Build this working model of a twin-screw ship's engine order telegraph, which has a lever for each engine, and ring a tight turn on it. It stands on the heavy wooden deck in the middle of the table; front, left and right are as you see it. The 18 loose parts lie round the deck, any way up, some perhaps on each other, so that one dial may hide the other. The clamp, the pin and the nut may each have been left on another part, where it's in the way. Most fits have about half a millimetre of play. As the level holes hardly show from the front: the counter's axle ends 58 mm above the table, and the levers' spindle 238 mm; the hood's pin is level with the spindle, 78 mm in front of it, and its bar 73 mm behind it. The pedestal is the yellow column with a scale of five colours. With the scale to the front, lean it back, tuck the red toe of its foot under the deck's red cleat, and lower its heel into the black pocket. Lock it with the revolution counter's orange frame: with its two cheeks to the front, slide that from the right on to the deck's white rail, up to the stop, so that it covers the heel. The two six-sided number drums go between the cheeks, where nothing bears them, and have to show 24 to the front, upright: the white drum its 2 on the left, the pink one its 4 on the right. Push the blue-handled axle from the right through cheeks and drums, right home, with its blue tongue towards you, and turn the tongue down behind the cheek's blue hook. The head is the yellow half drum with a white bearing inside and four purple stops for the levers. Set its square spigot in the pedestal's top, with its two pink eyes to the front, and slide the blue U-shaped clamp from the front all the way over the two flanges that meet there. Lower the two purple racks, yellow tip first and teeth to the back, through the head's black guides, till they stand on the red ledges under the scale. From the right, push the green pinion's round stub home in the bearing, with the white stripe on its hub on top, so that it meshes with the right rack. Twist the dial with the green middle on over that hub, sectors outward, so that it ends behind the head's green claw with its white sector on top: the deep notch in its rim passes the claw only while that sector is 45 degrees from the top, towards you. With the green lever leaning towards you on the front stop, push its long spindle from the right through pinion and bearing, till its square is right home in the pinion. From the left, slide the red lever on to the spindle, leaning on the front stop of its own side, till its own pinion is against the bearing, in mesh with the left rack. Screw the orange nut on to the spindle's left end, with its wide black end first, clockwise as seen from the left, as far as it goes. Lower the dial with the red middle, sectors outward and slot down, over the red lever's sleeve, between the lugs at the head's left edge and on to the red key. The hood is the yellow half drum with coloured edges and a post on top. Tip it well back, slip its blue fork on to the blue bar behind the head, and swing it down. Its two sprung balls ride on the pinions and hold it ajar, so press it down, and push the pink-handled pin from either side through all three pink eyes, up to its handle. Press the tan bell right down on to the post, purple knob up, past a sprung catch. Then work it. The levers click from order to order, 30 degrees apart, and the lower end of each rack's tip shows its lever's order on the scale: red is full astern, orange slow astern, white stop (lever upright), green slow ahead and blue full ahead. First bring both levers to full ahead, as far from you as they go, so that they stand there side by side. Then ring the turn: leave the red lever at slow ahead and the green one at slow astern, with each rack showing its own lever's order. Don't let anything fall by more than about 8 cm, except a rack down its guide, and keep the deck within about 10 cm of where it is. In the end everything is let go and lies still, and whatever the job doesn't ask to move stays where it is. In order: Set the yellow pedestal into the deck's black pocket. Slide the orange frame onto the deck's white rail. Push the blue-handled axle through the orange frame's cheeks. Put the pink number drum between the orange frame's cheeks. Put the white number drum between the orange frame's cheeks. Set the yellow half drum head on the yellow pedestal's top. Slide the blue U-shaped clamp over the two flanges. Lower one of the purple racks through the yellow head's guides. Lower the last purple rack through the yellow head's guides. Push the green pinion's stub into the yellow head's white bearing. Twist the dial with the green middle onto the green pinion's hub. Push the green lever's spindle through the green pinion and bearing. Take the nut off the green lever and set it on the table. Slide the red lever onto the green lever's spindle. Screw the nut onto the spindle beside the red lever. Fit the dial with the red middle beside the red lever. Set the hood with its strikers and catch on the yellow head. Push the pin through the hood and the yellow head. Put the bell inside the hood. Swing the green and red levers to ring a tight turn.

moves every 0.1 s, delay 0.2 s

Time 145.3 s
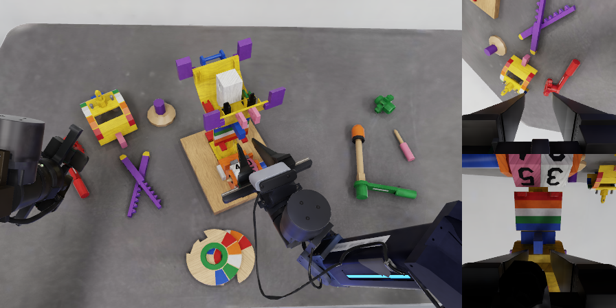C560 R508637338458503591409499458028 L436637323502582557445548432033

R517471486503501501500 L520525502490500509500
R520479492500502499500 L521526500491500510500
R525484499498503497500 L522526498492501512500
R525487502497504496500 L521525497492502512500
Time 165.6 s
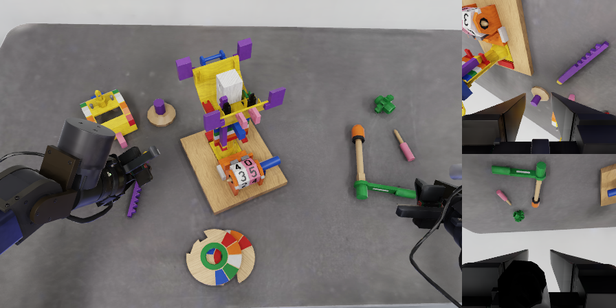C560 R577621311500558581400495504028 L462643324526580554415546473030

L487517496505513519500
L487518496504513519500
L488523496502512518500
L489525496501511516500
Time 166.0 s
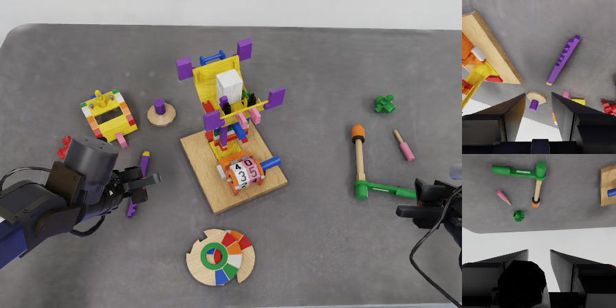C560 R577621311500558581400495504028 L457650322517582554404526490030

L492518498501508511500
L495513499501506508500
L497512500500504506500
L496513499499503505500
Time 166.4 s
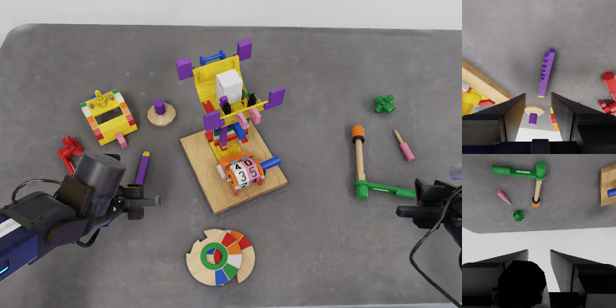C560 R577621311500558581400495504028 L454659320509585552400510502030

L497511500500502504500
L497509500500502503500
L497507501500502503500
L497506501500502503500
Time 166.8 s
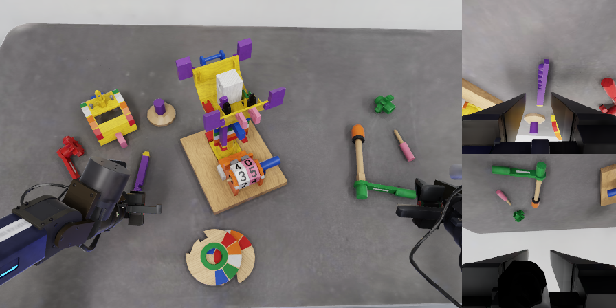C560 R577621311500558581400495504028 L453664319506586550400504505030

L497507500500501503500
L497507500500501503500
L498504501
L499501501
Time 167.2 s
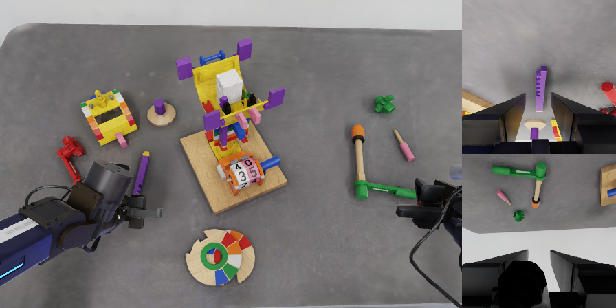C560 R577621311500558581400495504028 L452666318505587548400501507030

hold
hold
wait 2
L500507506
L500514510
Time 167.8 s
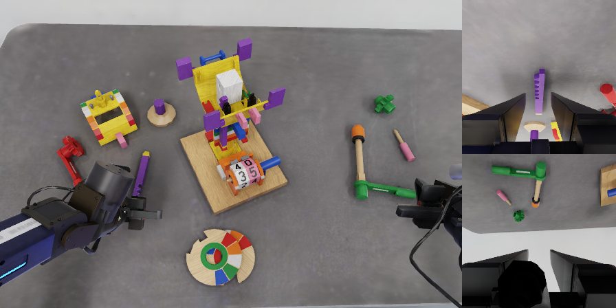C560 R577621311500558581400495504028 L452667318504587548400500507030

L500516510
L501513510
L502510508
L502509507
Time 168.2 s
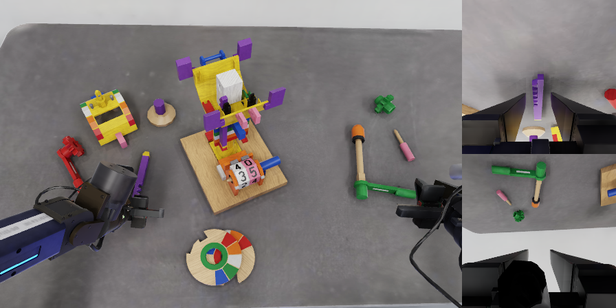C560 R577621311500558581400495504028 L452672321503587549400499507030

L501505504
L501502501
L501501500500501499470
L501501500500501499470
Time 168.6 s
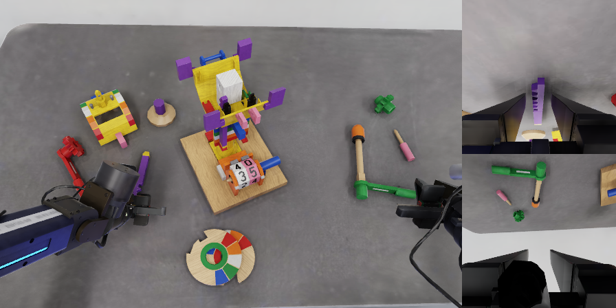C560 R577621311500558581400495504028 L452675323503587549400499507030

L501500500500500499483
L501500500500500499487
L501500500500500499487
L500500500500500499487
